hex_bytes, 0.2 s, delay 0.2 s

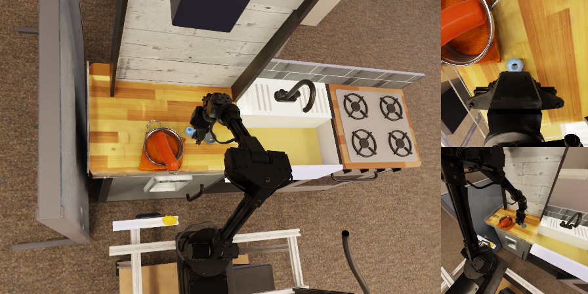R 239 829 325, -1 99 -11, 21 11 97, 20. Camera 850, 32 89 31, 94 -34 0

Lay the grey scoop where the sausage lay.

7F68057FB80D818803FFF
